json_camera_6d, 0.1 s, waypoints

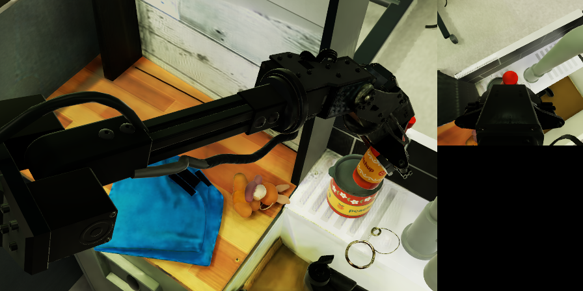R 177 3 582, 44 34 83, 44 72 -53, 26. Camera 620, 0 -59 -81
{"arm": {"position": [0.177, 0.003, 0.582], "rotation": [0.780, -0.602, -0.170, 0.440, 0.722, -0.535], "gripper": 0.026}}

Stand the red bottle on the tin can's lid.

{"arm": {"position": [0.177, -0.002, 0.590], "rotation": [0.687, -0.706, -0.174, 0.560, 0.666, -0.493], "gripper": 0.001}}
